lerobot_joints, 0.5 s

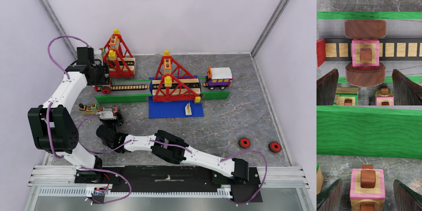R joints 74 172 135 36 72 1, 321 271 29, 100 6 -1, 6 -100 0, 53. L joints 1 96 78 -34 0 -1, 424 311 149, 62 1 -79, 2 -100 1, 54. Camera -110 4 850, 49 3 -87, 1 -100 -3
{"right_j1.pos": 74.4, "right_j2.pos": 171.7, "right_j3.pos": 134.8, "right_j4.pos": 35.7, "right_j5.pos": 71.7, "right_j6.pos": 0.5, "right_grip.pos": 61, "left_j1.pos": 1.1, "left_j2.pos": 95.8, "left_j3.pos": 78.0, "left_j4.pos": -33.5, "left_j5.pos": 0.3, "left_j6.pos": -0.9, "left_grip.pos": 63}

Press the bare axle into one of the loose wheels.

{"right_j1.pos": 74.1, "right_j2.pos": 171.7, "right_j3.pos": 134.8, "right_j4.pos": 36.4, "right_j5.pos": 71.7, "right_j6.pos": 0.5, "right_grip.pos": 58, "left_j1.pos": 1.1, "left_j2.pos": 95.8, "left_j3.pos": 78.0, "left_j4.pos": -33.5, "left_j5.pos": 0.3, "left_j6.pos": -0.9, "left_grip.pos": 64}
